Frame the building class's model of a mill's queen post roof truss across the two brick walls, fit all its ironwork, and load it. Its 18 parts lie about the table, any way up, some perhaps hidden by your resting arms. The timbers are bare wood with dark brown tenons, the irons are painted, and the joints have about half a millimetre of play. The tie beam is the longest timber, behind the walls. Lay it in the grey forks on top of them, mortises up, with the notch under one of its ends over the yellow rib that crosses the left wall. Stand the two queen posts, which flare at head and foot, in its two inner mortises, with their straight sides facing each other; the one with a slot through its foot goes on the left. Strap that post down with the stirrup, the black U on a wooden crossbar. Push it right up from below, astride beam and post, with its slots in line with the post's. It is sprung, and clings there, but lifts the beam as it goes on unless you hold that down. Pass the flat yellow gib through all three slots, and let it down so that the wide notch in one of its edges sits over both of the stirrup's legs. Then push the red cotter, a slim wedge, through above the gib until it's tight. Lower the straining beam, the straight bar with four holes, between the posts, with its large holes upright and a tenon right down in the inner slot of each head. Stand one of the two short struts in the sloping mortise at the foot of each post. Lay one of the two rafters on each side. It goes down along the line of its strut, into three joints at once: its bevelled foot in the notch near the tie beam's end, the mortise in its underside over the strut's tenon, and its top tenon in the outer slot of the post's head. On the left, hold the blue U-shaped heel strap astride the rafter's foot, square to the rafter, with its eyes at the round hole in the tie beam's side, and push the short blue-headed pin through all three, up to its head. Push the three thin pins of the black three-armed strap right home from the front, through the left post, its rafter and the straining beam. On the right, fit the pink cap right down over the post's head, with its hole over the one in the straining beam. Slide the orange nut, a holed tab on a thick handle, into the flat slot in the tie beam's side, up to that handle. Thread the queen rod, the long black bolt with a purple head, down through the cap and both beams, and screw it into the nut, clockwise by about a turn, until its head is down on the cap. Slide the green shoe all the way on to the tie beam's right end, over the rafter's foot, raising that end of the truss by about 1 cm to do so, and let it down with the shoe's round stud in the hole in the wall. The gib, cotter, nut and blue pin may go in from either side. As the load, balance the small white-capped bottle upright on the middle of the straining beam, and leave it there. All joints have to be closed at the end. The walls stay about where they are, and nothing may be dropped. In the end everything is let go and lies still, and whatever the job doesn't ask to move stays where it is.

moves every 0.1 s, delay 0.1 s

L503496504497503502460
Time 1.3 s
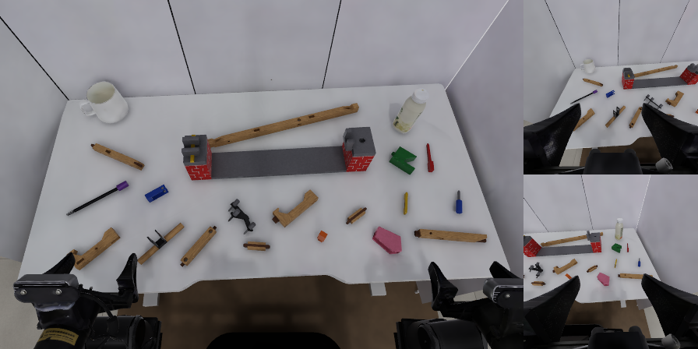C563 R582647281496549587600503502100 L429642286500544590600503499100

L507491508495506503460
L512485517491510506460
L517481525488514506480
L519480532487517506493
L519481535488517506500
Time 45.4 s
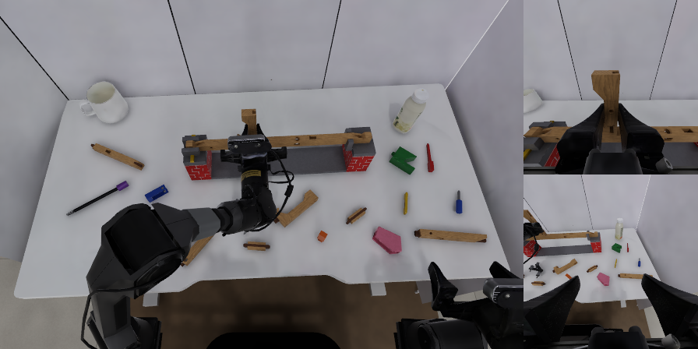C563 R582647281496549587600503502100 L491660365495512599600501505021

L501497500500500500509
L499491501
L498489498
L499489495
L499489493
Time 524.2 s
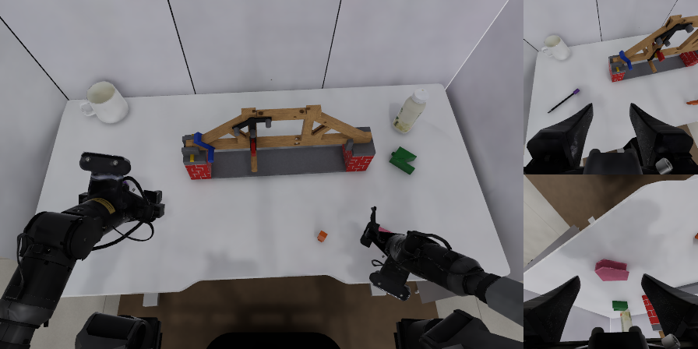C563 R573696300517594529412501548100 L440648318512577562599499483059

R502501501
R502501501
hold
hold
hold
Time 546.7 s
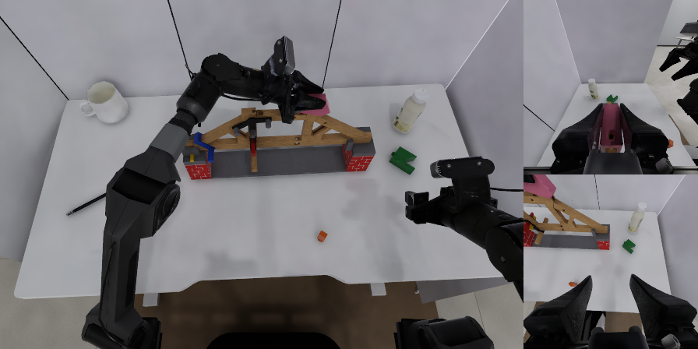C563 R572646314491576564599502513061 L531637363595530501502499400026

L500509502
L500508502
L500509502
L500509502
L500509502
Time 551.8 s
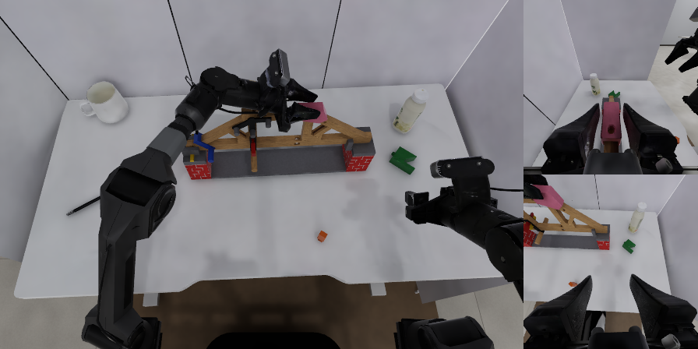C563 R572646314491576564599502513061 L529644364595530504505499400038

hold
hold
R497503501498496497488 L495499499
R494506501497493495488 L490497499
R490509502495487491494 L486496499
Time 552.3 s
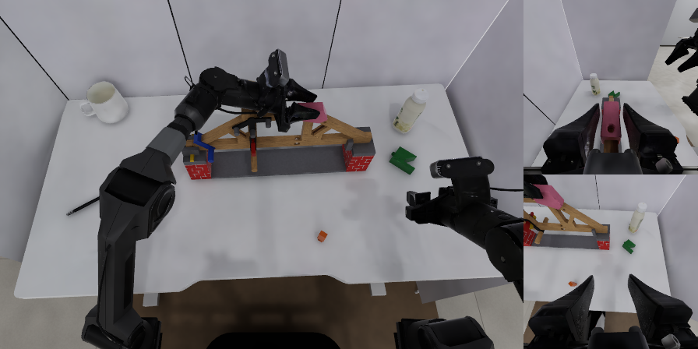C563 R572646314490577564599501514052 L528644364595530504505499400038

R487512502494484488500 L485495498
R487513502494483487500 L476492494499498503500
R488511501495484487500 L468489491497496505500
R491508501496486489500 L466488490496495506500
R490509501495485488500 L467490486494490510522
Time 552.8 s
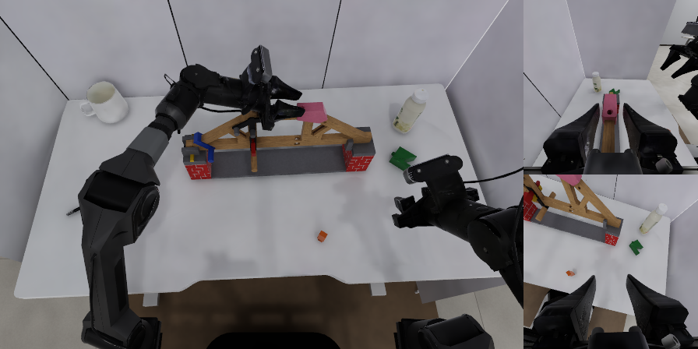C563 R567651314488582556593490534049 L519640363594532507508498400038

R488511502495483486500 L469493482492486512522
R487513501495481485500 L469496480491482514510
R487513501495480484500 L468497481492480514500
R487513500495481485500 L465501481492480513500
R487511500495481486500 L463503481491480512500
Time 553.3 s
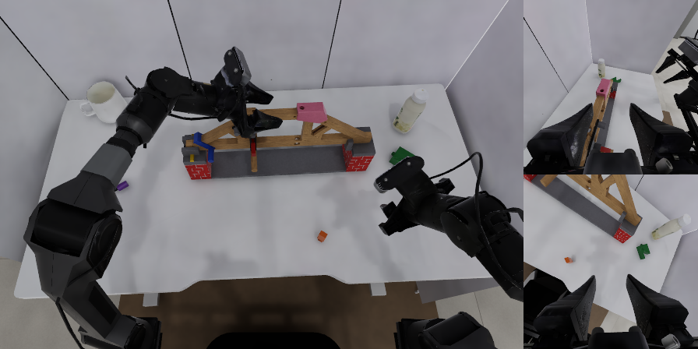C563 R561657314490588547579479557049 L505635354586548520528490404059

R492508500497486489500 L472505488494485509500
R492508500497487489500 L472506488494485509500
R491508500497486488500 L467507487494484509500
R492507500497487490500 L470506489495486508500
R492508500497487489500 L468506488496485507500
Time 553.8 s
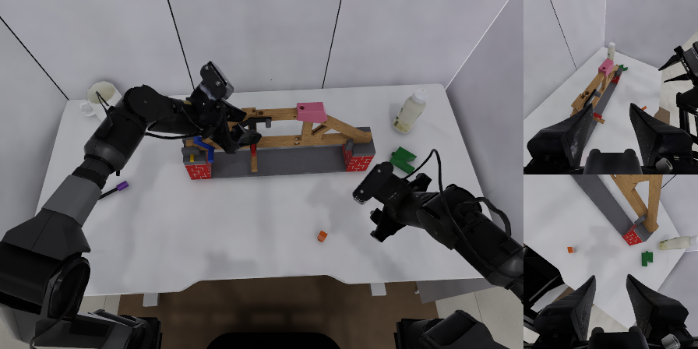C563 R556661313493591540562472573049 L493636345574561530547485413059

R491509499497485489500 L466507486496483508500
R492507500498487490500 L469507488496484507500
R492507499498486489500 L467507488497484507500
R491508499498486488500 L464508487497483507500
R493507499498487489500 L468508489498484506500
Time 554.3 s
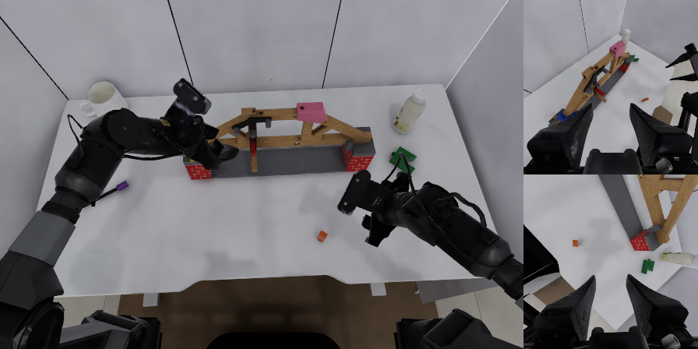C563 R553664312497593536544469584049 L480638338561569538564485425059

R493508499498487489500 L467508488498483506500
R491508499498485489500 L464508486499482507500
R492507499498487490500 L467507488499483506500
R492507499498486489500 L466508488500483506500
R491508498498485488500 L464509487500482506500
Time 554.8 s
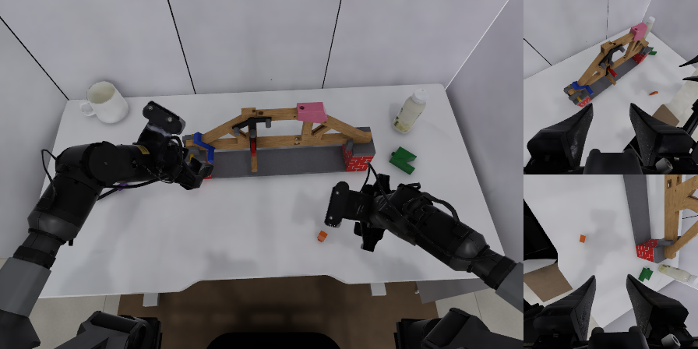C563 R549668311502594533523468592049 L467642330546576546580487441059

R493507498499486489500 L468508489501483505500
R492507498499486489500 L466507488501483505500
R492508498499485489500 L464508487502481505500
R493507499499487490500 L468507490502484505500
R492508498499485488500 L468507490503484505500
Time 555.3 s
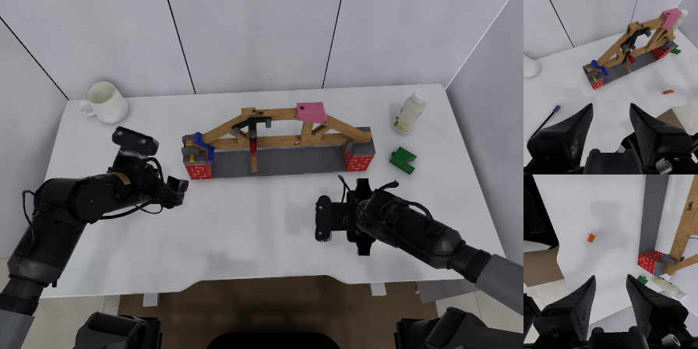C563 R545671310506595532503468595049 L455645323532579553591491458059

R490509497499483487500 L468507489504483504500
R488511496498481485500 L471506490504484504500
R488511496498480485500 L475504493504486503500
R488511496499479485500 L483501499504492503500
R488511496499479485500 L490498503503496502500
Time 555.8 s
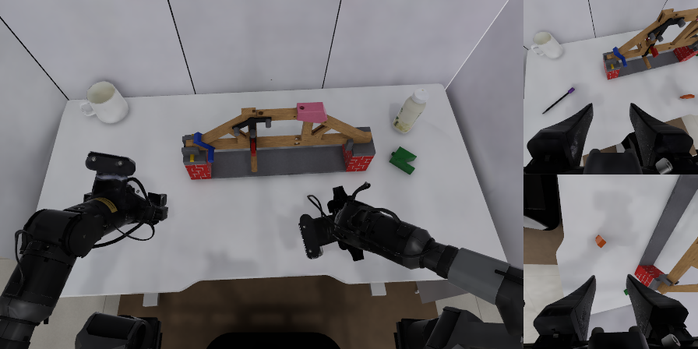C563 R540677308513594531472473592049 L442649316515579559598496479059

R489512496500479485500 L495497506503498502500
R489512496500479485500 L497497506503499501500
R489512496500479485500 L498497506503499501500
R489512496500479484500 L498497506503499501500
R489512496500480485500 L498497505
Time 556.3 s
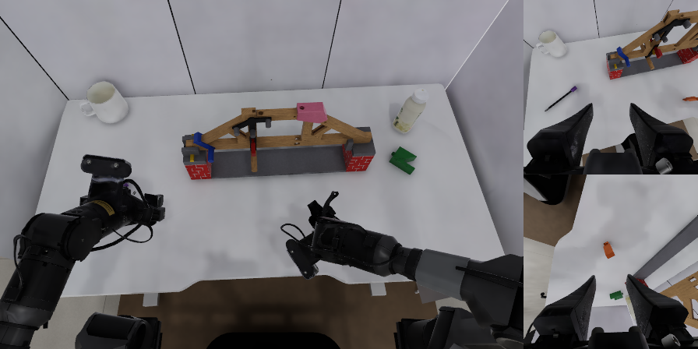C563 R535682305520592534442483580049 L441649316514579560598497482059

R490512496500481486500 L498499504
R493508498501486489500 L499500502
R494507499501488491500
R495507500501489492500
R496507500501490492500
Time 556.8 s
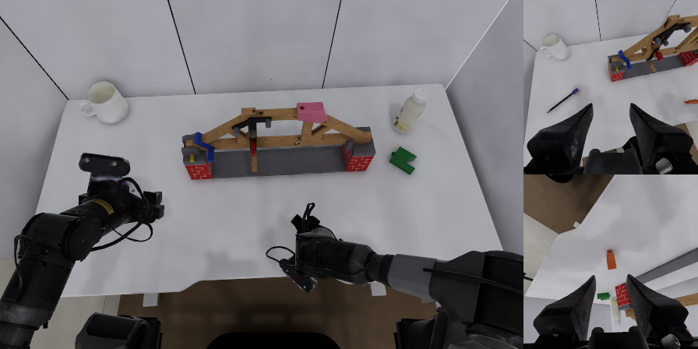C563 R532687303525589538425494566049 L440648317513577562598498482059

R496505500501492494500
R497506501501494495500
R498507502501494495500
R498508502501494495500
R499507502501494496500
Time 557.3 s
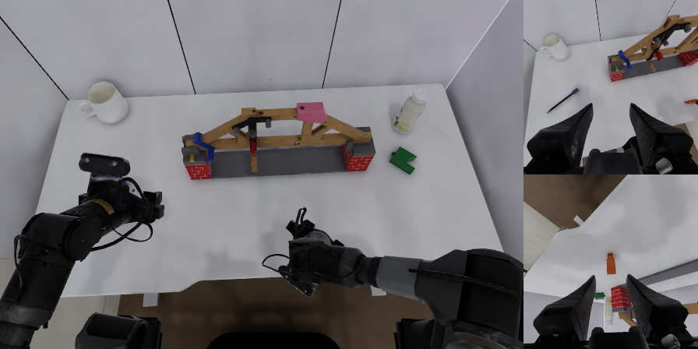C563 R531689303527588539420498560049 L440648317513577562598498482059

R500504501501496497500
R501503501501497497500
R501502501501498497500
R501502501501498497500
R501501500501498498500
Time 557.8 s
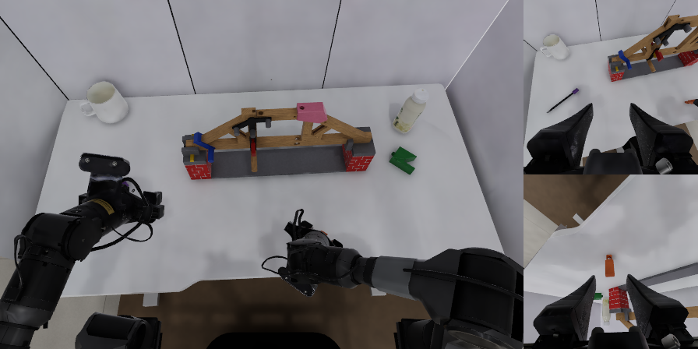C563 R531691304527587540418499557049 L440648317513577562598498482059

hold
hold
hold
hold
hold
